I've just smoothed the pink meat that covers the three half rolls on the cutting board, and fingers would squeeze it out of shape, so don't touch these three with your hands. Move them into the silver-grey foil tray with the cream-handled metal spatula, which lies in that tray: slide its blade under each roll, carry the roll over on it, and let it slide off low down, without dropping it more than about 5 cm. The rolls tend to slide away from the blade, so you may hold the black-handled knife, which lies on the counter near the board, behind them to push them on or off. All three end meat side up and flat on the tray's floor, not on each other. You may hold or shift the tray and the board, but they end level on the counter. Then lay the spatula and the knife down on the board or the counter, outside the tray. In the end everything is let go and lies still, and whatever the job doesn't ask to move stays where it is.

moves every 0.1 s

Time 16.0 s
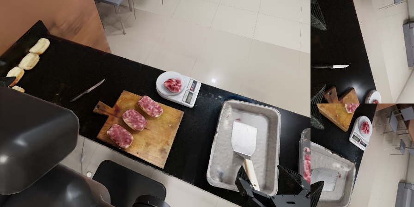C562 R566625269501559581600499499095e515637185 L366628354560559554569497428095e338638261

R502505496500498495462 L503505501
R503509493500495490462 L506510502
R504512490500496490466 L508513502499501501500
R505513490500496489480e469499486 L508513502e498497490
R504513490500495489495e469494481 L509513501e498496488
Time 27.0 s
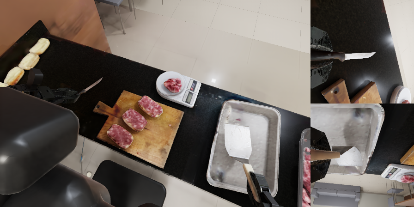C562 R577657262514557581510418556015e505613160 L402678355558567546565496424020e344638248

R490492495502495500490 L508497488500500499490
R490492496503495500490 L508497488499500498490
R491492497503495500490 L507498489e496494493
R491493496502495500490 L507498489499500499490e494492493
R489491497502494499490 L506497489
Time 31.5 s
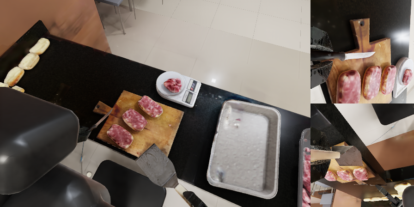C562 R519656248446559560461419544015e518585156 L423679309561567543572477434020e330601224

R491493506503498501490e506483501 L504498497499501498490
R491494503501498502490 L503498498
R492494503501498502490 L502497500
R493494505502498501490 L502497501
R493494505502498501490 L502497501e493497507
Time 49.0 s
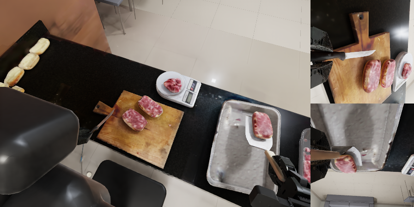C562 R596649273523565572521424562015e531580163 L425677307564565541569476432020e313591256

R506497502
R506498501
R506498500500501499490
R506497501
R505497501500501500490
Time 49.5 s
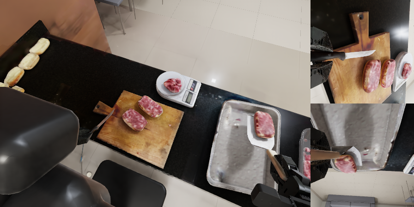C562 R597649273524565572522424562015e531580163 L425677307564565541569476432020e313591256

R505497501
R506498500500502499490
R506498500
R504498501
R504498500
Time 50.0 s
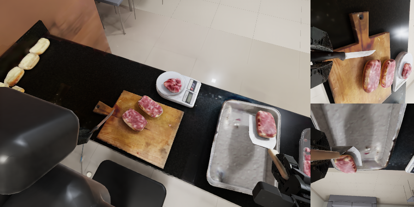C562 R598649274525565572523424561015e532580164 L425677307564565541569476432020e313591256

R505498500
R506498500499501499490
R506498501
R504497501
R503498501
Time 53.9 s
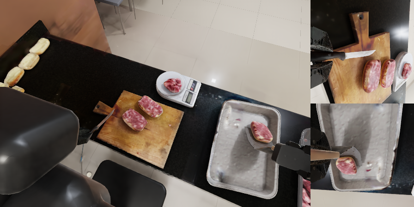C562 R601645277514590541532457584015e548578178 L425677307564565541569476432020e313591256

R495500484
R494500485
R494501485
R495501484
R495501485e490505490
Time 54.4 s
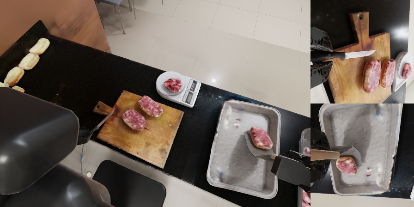C562 R599644270514590540532457584015e543578172 L425677307564565541569476432020e313591256

R495500485e490506490
R494499487
R494499486
R494500485
R496495488
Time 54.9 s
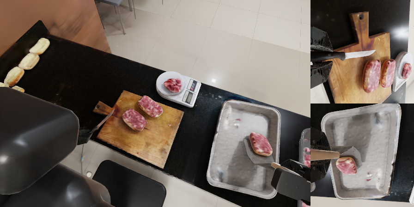C562 R596644263514590540532457584015e538580168 L425677307564565541569476432020e313591256

R497491490
R498491494
R498490497
R498487499
R499485500
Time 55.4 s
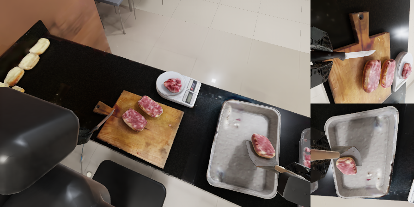C562 R595638261514591540532458585015e536579166 L425677307564565541569476432020e313591256

R500485499
R500488499
R500487500
R500486499
R500488500
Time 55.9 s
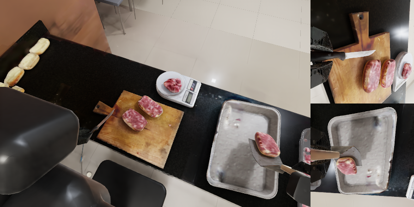C562 R595631261514590540532457584015e536579166 L425677307564565541569476432020e313591256

R500494500
hold
hold
hold
R499507500502500499490
R499512500504500498490
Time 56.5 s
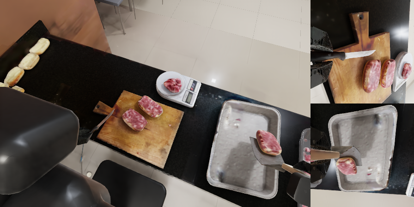C562 R595631261515589543532455583015e535579165 L425677307564565541569476432020e313591256

R498516497505500498490
R499516497506500498490
R499517496505500499490
R498517496505500499490
R499513497504501499490
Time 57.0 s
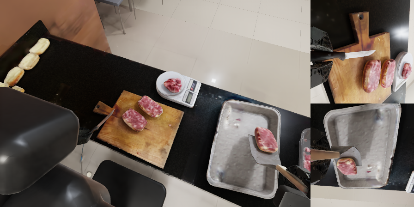C562 R595639260518584551529446579015e530582162 L425677307564565541569476432020e313591256

R501508503
R503506511
R503505515
R504506514
R505506514
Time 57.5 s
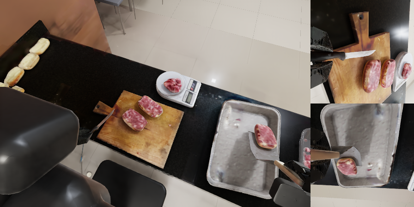C562 R597641265519584552530445578015e533583164 L425677307564565541569476432020e313591256

R505506514
R504505514
R503504511
R503504512
R505505513
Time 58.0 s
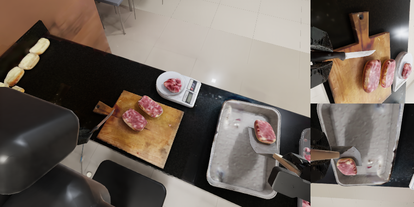C562 R599643271519584552530445578015e538583168 L425677307564565541569476432020e313591256

R505505515
R504505514
R504505514
R505505514
R505505515
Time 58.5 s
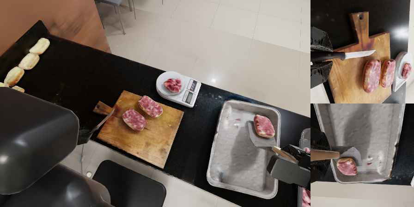C562 R602646278519584552530445578015e543582173 L425677307564565541569476432020e313591256

R504504513
R504503513497499501490
R505501514495499502490
R504499516495499502490
R504497515493500502490
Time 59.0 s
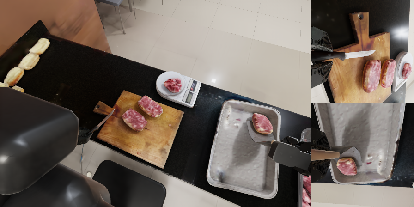C562 R604647283516588545532452582015e550581180 L425677307564565541569476432020e313591256

R505496514492500503490
R505494517492499503490
R503497511495499501490
R502495510495499501490
R503493508492500503490
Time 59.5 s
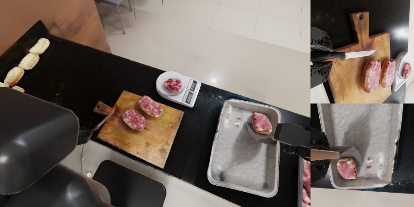C562 R606644288512593533533465587015e557580191 L425677307564565541569476432020e313591256

R504489514492500503490
R504490514493500503490
R503492510493500503490
R502493507493499503490
R499496500496499501490
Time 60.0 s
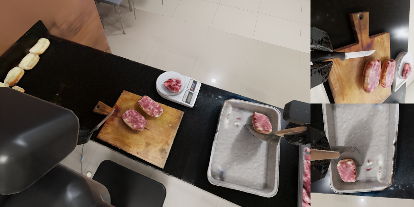C562 R607640292507597522535478591015e561578202 L425677307564565541569476432020e313591256

R496498492
R495500485
R496500484499501500490
R496500485
R495500487
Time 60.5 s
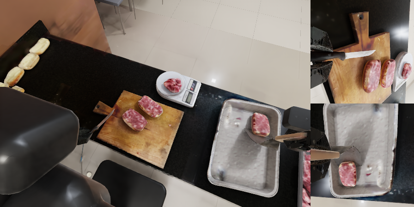C562 R605640286507598521535478591015e560578197 L425677307564565541569476432020e313591256

R496501487
R497501488
R498500491
R498500493
R498500493
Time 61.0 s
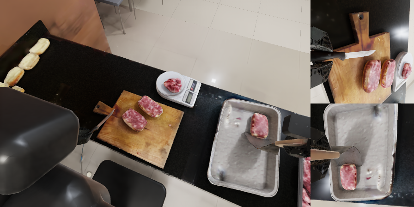C562 R603640282507598521535478591015e558579193 L425677307564565541569476432020e313591256

R498501491
R498501492
R498501493
R498501494
R498501494
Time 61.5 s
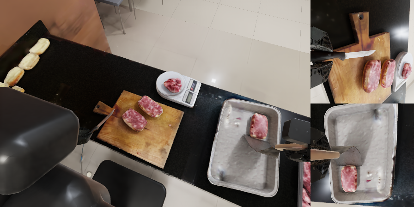C562 R602640279507598521535478591015e556579191 L425677307564565541569476432020e313591256

R498501494
R498501494
R499501495
R499501495
R499501495
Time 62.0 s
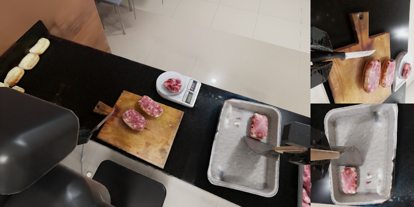C562 R601640277507598521535478591015e555579189 L425677307564565541569476432020e313591256

R499501496
R499501496
R499501496
R499501496
R499501496
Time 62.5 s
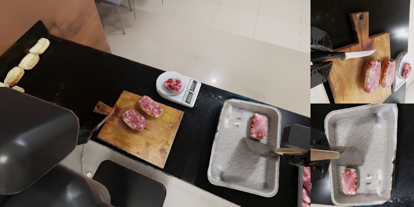C562 R601640276507598521535478591015e555580187 L425677307564565541569476432020e313591256

R499501496
R499501496
R499501496
R499501496
R499501496
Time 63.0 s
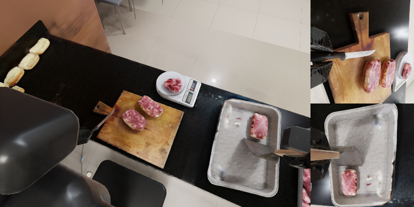C562 R600640275507598521535478591015e554580186 L425677307564565541569476432020e313591256

R499501497
hold
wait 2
R498496498499499500490
R495490498
R494486499501498500490
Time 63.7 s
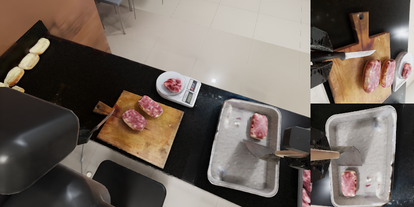C562 R599637274507598520534479592015e554580186 L425677307564565541569476432020e313591256

R494486498
R495487497502498500490 Le498498509
R494487499 Le498498511
R495488498501499499490
R493488498501498499490
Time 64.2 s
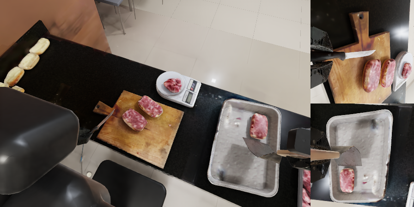C562 R596631273507597522531477592015e552580183 L425677307564565541569476432020e312591258

R492488497502497500490
R491488497502497500490
R495492498 Le498498511
R493495498502498499490 Le498498512
R489495496502497499490
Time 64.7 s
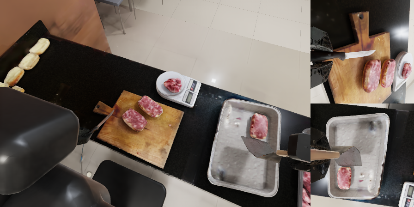C562 R593626272506597525527474593015e550581181 L425677307564565541569476432020e312590261

R491496496
R491500496502497500490e493496491
R488503496503496500490e490496488
R486505492502496500490 Le498498511
R485505493502496500490 Le498498512
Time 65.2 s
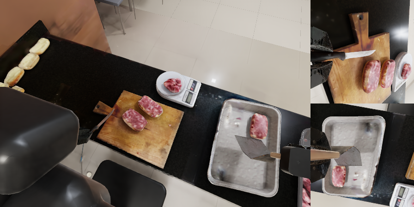C562 R586626270506595531519469593015e546580175 L425677307564565541569476432020e312590262

R486505494502496500490
R486505494503496500490
R486504494503496500490
R491503496
R491503497502497500490 Le499498511
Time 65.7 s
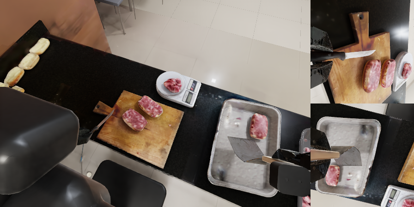C562 R580627268504594535513465593015e541582170 L425677307564565541569476432020e312590264

R488504496503496500490 Le499498512
R487506494503496500490
R487506495503495500490
R486505495503495500490
R486505495503496500490
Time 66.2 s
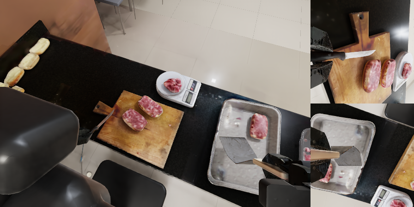C562 R574629266502591540504459591015e535584166 L425677307564565541569476432020e311589266

R489504495502497501490
R489505495503496501490 Le499498511
R487505496504495501490 L500500501e499499512
R487506495503495501490
R486506496503495500490 L501500501
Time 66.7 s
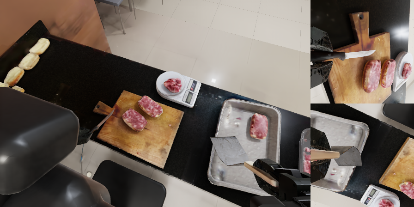C562 R568631264497589545497455589015e530586163 L425677307564565541569476432020e311589269

R486506496504495500490
R486505496504495501490 L501500501
R492504497502498501490
R492504498502497501490 L502500504e500501514
R488505498503495501490 L504500507500501500490e501502517
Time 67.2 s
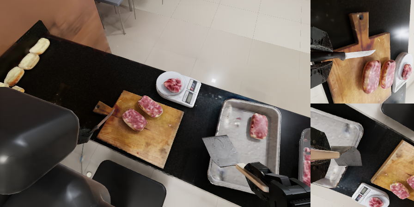C562 R562633262493586550489450586015e526589161 L426678308563566541569475432020e311590272

R487507497504495501490 L506499508
R487507497504495501490 L506499509
R487506497504495502490 L506499509501501499490
R488505497503495501490 L505499507
R489506498503495501490 L505500508
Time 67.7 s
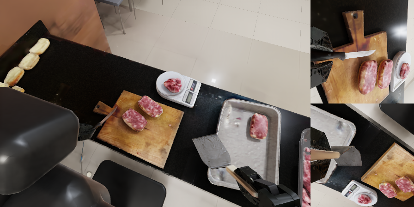C562 R555636261487583554481444581015e523592160 L428677311565565540568475431020e312592277

R487507499504494502490 L506500509501501500490e502503518
R487507499505494502490 L506499509e503502519
R487507499505495502490 L506499509500502500490
R487506499504495502490 L506499509
R487507500504494502490 L506499510
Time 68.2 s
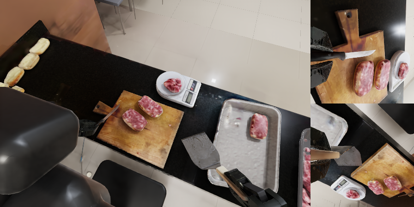C562 R549639260479579558474438574015e521595160 L431677315565565539567475430020e313593284

R487507501504494502490 L506499509501501500490
R487507501504494503490 L506499509
R487507502504494503490 L506499510501502500490
R488507502504494502490 L506500510
R487507503504494502490 L506500510
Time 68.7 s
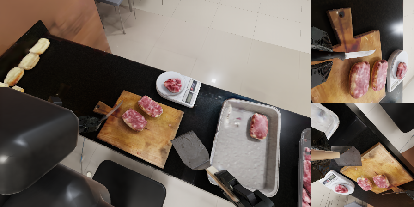C562 R542643260471574561468433567015e522600161 L434677320566565538565475429020e315594292

R487507504504494503490 L506499509
R486507504504494503490 L507499509501501500490
R487507504504494503490 L507499510
R488506504504494503490 L506499510501502500490
R488506505504494503490 L506499510e502503503
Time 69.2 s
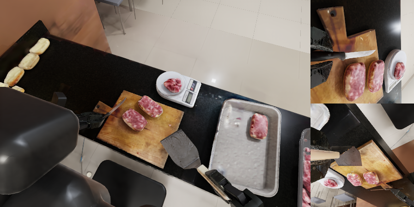C562 R536647262461569562464427558015e523605163 L437677324567565537564476427020e317594299

R488505506504494503490 L505499510
R489505506503495502490 L506498510501501499490
R490505505503495502490 L505498509
R490504505503495503490 L504500508
R491504505502496502490 L504499507
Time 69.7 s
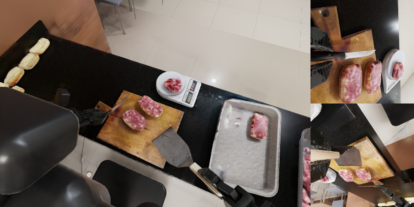C562 R531650264454564561462423551015e525609167 L439677327567564537563476426020e317598297

R494502503501497501490 L503498505
R494501503502497502490 L502499503
R494502503502497502490
R494503504501497502490
R494502504501498502490
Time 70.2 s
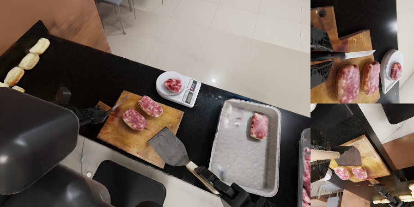C562 R529651265450562560461422548015e526611169 L440677328568564537563476426020e318599296

R494502503501498502490
R494502502502498501490
R495502502501498501490e504497501
R496501503501498502490e505495500
R496501501
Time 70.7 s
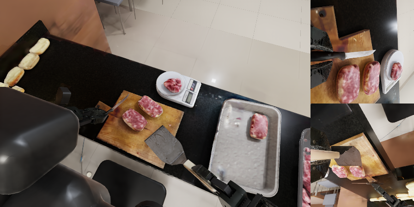C562 R527652266447560560460420545015e527612170 L440677328568564537563476426020e318599296

R496502500501498501490
R496501501
R497500502
R496500502500499502490e503495499
R496501502e504494499
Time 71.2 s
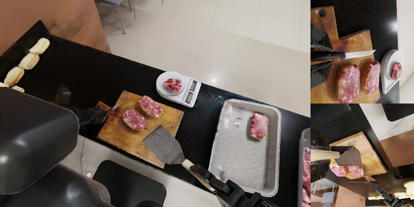C562 R526653267445559559460419544015e528612170 L440677328568564537563476426020e318599296

R496502500500499501490
R496501500
R495500501501498501490
R496500501
R497501502e504494500
